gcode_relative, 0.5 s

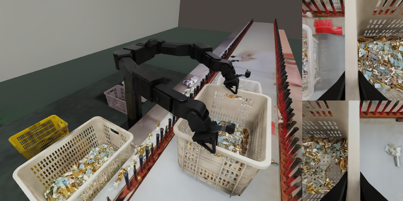R 808 -482 502, 55 1 -84, 2 -100 0, 18. L 803 25 500, 54 0 -84, 0 -100 0, 19. Base. Camera 820 -923 980, -46 69 -56, 83 56 0

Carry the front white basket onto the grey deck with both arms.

T1 G91 G1 X-1.7 Y-1.6 Z-55.9 A0.2 B0.1 C-0.2 S0.0
T2 G91 G1 X-1.6 Y-2.2 Z-56.7 A-0.4 B0.3 C0.1 S0.0
